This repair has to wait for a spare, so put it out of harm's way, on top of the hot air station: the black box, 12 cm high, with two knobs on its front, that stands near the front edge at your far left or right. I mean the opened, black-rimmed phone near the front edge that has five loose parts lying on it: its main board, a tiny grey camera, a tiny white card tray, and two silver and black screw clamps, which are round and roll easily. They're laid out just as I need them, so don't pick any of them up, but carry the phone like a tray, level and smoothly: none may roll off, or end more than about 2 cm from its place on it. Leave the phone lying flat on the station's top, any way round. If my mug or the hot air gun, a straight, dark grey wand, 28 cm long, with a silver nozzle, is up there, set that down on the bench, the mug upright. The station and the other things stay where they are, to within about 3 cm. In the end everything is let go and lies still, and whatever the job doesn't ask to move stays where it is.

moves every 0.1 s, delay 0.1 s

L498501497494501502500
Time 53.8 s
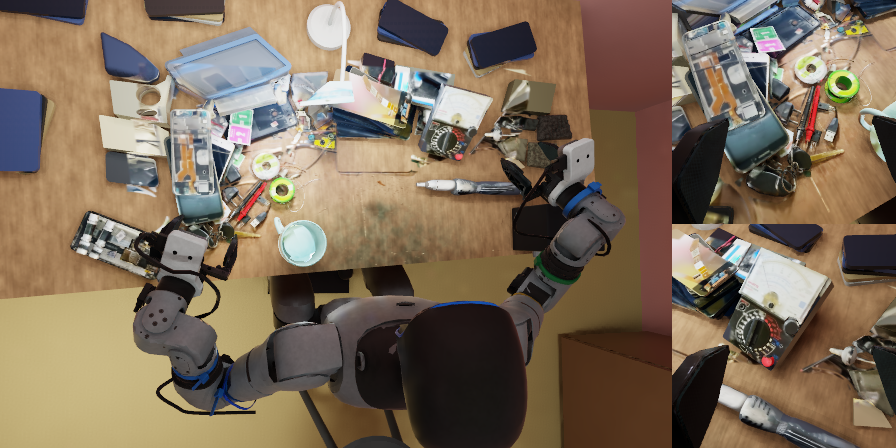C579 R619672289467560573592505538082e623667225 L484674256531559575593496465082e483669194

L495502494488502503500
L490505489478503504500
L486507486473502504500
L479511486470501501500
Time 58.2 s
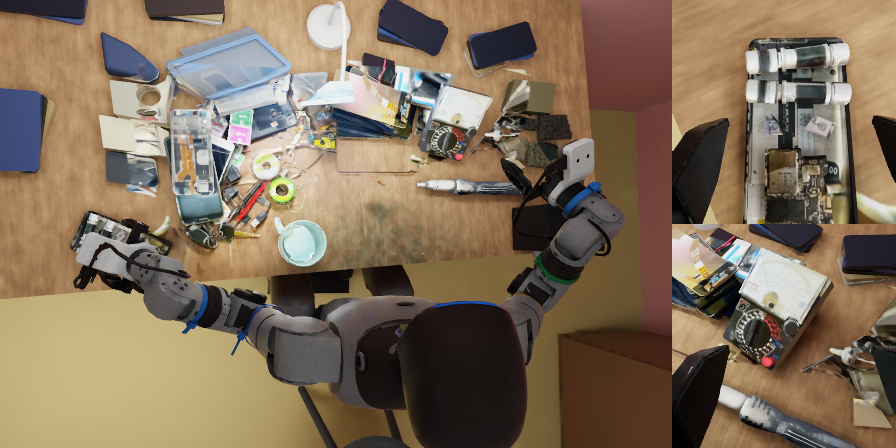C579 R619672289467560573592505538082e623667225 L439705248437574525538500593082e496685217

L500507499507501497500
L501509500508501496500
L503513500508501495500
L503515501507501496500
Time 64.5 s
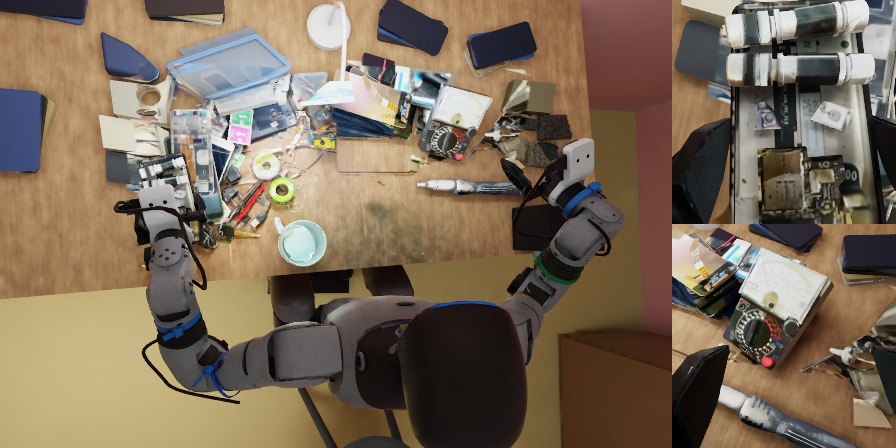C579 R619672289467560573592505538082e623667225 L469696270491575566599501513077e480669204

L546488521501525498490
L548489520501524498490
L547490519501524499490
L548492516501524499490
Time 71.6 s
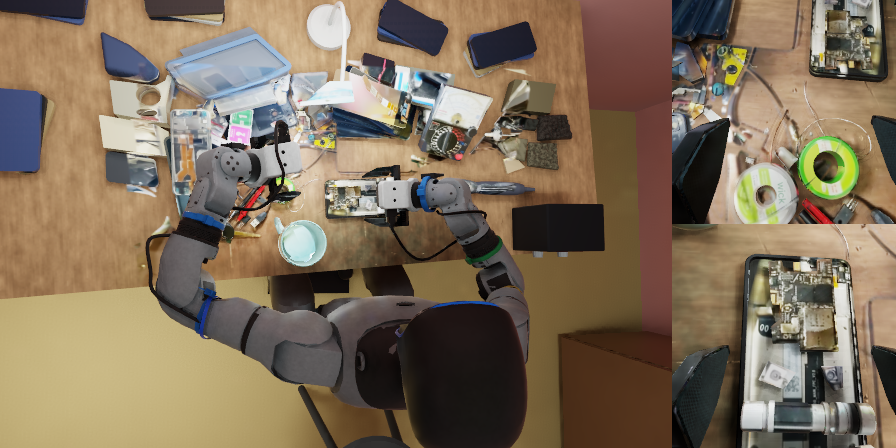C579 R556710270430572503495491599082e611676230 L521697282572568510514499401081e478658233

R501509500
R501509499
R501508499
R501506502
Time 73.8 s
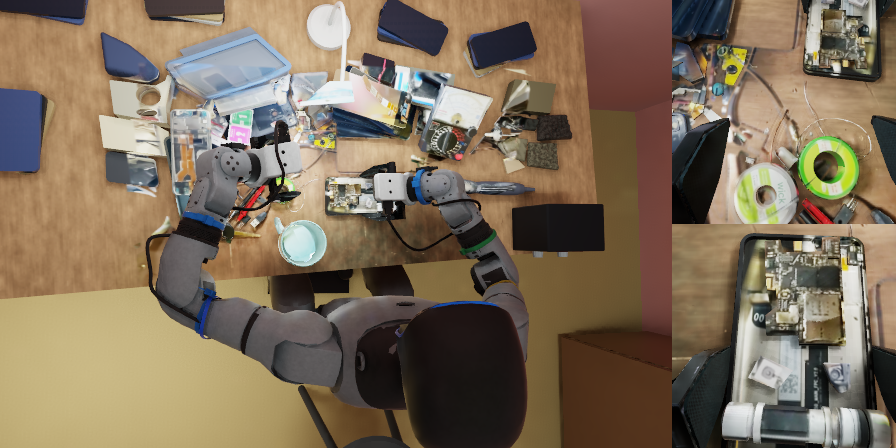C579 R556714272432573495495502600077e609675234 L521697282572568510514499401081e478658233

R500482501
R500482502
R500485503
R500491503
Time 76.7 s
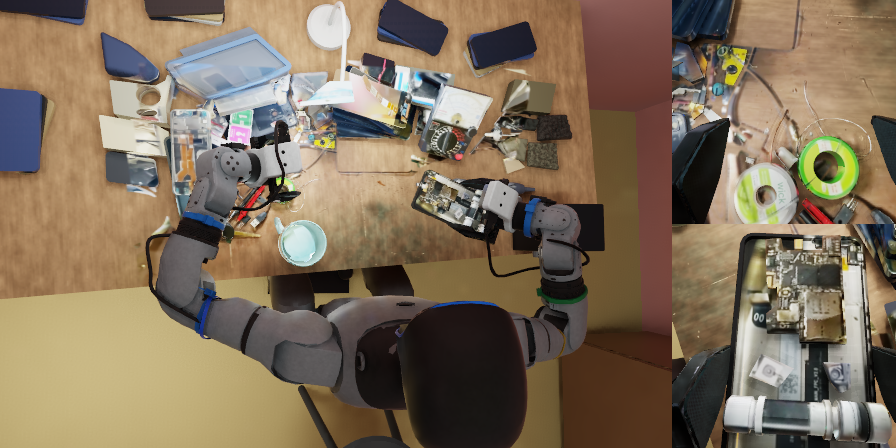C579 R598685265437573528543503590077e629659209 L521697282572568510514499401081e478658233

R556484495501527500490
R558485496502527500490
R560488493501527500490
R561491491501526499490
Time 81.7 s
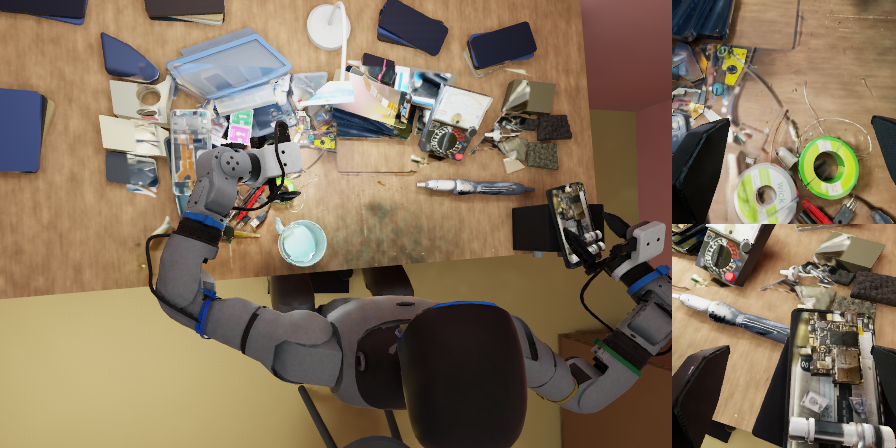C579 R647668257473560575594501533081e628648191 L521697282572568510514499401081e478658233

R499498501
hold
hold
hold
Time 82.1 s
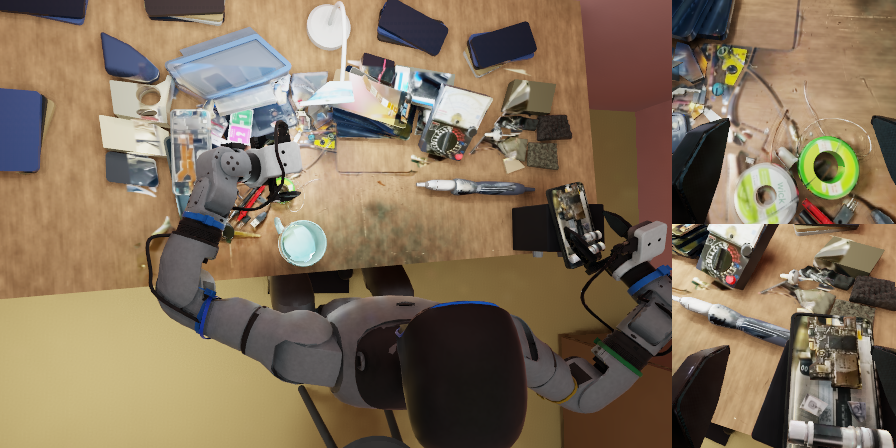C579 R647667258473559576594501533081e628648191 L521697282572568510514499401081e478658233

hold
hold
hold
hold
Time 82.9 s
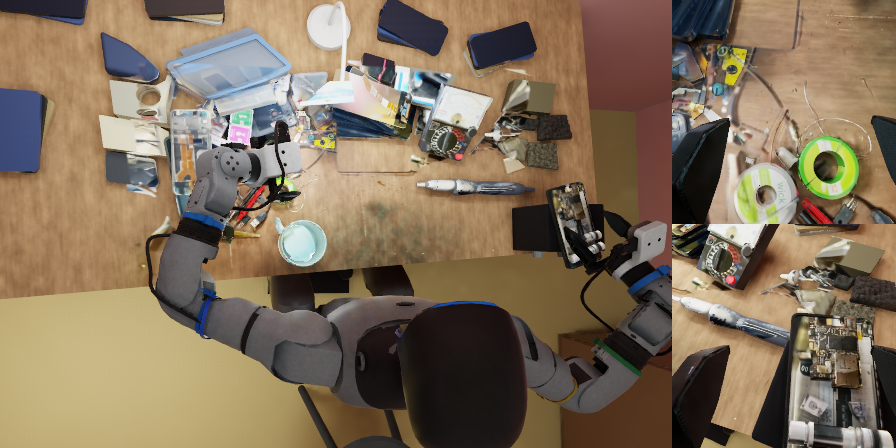C579 R647667258473559576594501534081e628648191 L521697282572568510514499401081e478658233

hold
hold
hold
hold
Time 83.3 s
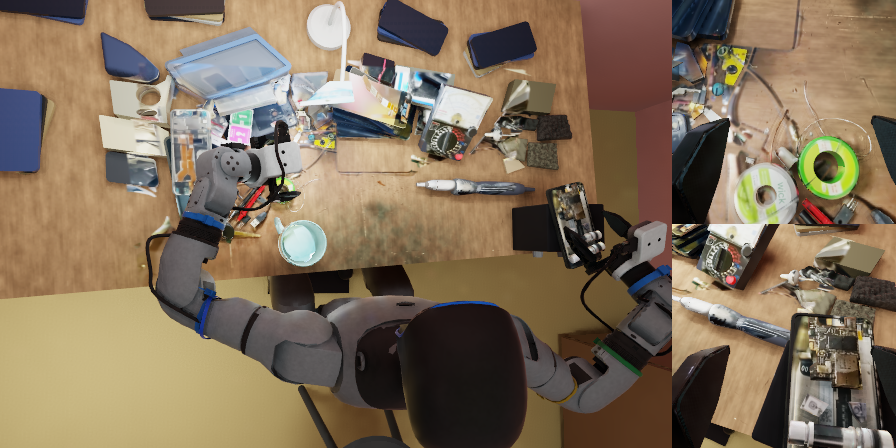C579 R647667258473559576594501533081e628648191 L521697282572568510514499401081e478658233

done
